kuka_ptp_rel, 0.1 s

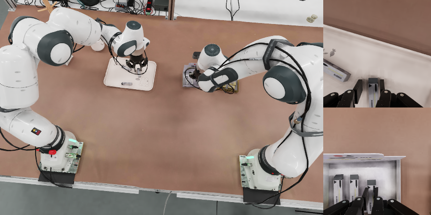R joints 44 24 -8 -130 -10 162 45, 469 -193 30, 18 -3 -98, 5 -100 4, 14. L joints -24 35 -11 -110 12 142 -56, 513 186 22, -2 1 -100, 26 -97 -2, 34. Camera -210 -8 1085, 41 2 -91, 9 -100 2

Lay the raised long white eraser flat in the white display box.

R: GRIP(0.2)
L: GRIP(33.8)
